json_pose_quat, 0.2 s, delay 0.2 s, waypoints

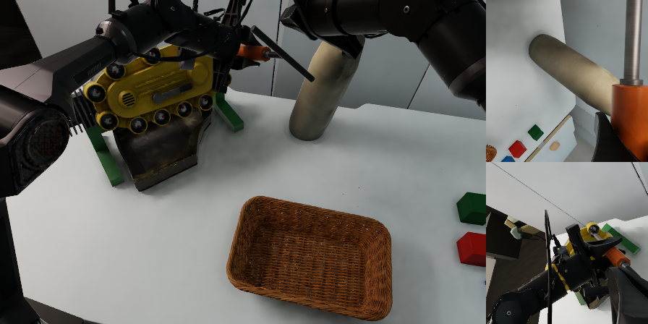R 442 8 426, 63 58 -51, 7 -71 -70, 0. L 521 69 295, 56 -57 -59, 68 -9 73, 23. Camera -54 -6 715, 60 9 -79, 18 -98 2
{"right": {"position": [0.442, 0.008, 0.426], "rotation": [0.371, -0.865, 0.096, -0.324], "gripper": 0.000}, "left": {"position": [0.521, 0.069, 0.295], "rotation": [0.443, 0.736, 0.506, 0.078], "gripper": 0.023}}

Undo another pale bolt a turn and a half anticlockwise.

{"right": {"position": [0.445, 0.005, 0.430], "rotation": [0.372, -0.863, 0.095, -0.329]}, "left": {"position": [0.515, 0.065, 0.298], "rotation": [0.445, 0.736, 0.505, 0.068], "gripper": 0.000}}
